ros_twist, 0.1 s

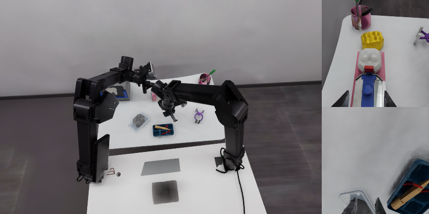R 287 -32 101, 13 12 -98, -92 -35 -17, 19. L 439 0 158, 6 -86 -51, -100 -7 0, 34. Camera -115 12 931, 46 -3 -89, -10 -100 -2

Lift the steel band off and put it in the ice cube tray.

right_twist: {linear: {x: 0.139, y: -0.171, z: -0.010}, angular: {x: -0.03, y: -0.71, z: 1.25}}
right_gripper: {position: 0.019}
left_twist: {linear: {x: -0.002, y: -0.004, z: 0.002}, angular: {x: 0.00, y: 0.00, z: 0.00}}
left_gripper: {position: 0.035}
